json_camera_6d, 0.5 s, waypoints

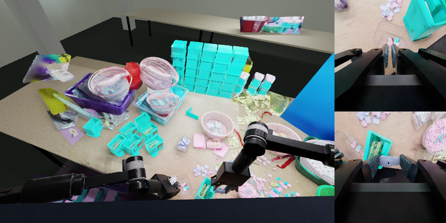R 248 361 675, -5 73 68, 98 17 -12, 45. L 53 385 749, 44 40 80, 58 56 -59, 7. Base. Camera 874, 0 -69 -72
{"right": {"position": [0.248, 0.361, 0.675], "rotation": [0.208, -0.663, 0.719, 0.977, 0.174, -0.121], "gripper": 0.045}, "left": {"position": [0.053, 0.385, 0.749], "rotation": [0.688, -0.726, -0.008, 0.581, 0.557, -0.593], "gripper": 0.007}, "base": [0.000, 0.000, 0.000]}

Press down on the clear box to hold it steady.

{"right": {"position": [0.206, 0.351, 0.684], "rotation": [0.770, -0.393, 0.503, 0.633, 0.570, -0.524], "gripper": 0.039}, "left": {"position": [0.053, 0.385, 0.749], "rotation": [0.688, -0.725, -0.008, 0.581, 0.557, -0.593], "gripper": 0.008}, "base": [0.000, 0.000, 0.000]}
